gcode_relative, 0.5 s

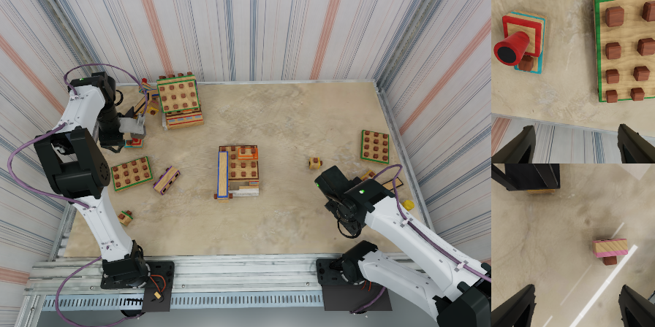R 144 -294 86, 24 -29 -93, -81 -59 -2, 58. L 394 416 106, -1 21 -98, -97 -23 -4, 59. Camera -113 -6 845, 49 0 -87, -2 -100 -1

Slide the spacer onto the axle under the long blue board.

T1 G91 G1 X0.4 Y0.0 Z0.6 A0.3 B0.2 C0.0 S59.1
T2 G91 G1 X-0.7 Y-0.7 Z-0.4 A0.1 B0.0 C-0.2 S59.7
